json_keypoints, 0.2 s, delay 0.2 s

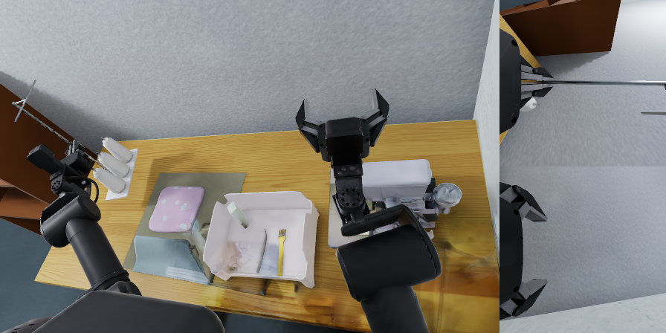R 536 -79 372, 97 16 15, 18 -97 -13, 107. L 529 739 268, 81 58 -8, 58 -82 0, 7. Camera 107 -211 823, 47 45 -76, 23 -89 -39
{"right": {"points": [418.7, -98.5, 353.6, 524.1, -17.3, 380.1, 547.3, -140.7, 363.9]}, "left": {"points": [431.6, 669.6, 277.1, 536.9, 727.8, 267.8, 521.4, 749.8, 267.9]}}

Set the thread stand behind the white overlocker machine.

{"right": {"points": [496.5, -43.1, 409.1, 592.7, 51.6, 422.5, 629.7, -68.9, 411.5]}, "left": {"points": [431.5, 669.7, 277.2, 534.9, 730.6, 267.8, 523.4, 747.0, 267.9]}}
